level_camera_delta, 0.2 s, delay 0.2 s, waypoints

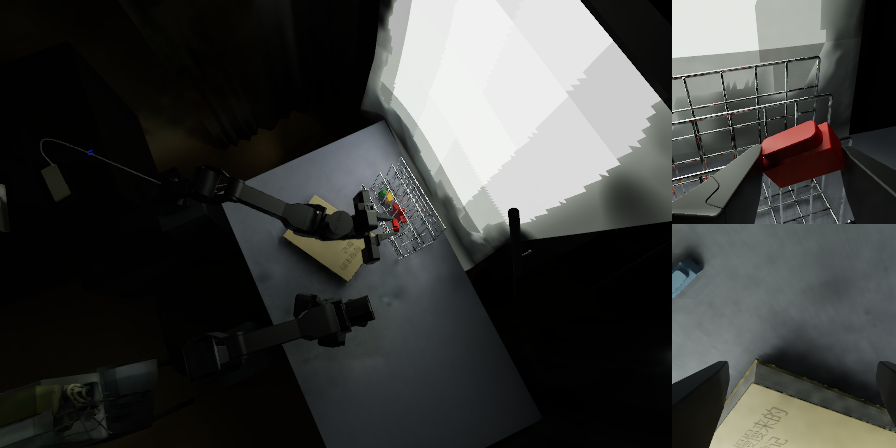R -14 1100 83, 4 95 30, -99 0 12, 68. L 142 1026 279, 95 28 13, 14 0 -99, 31. Camera 1193, -1 96 27, 100 1 0

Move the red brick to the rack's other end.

R500501500500500500501 L515504506499499500469
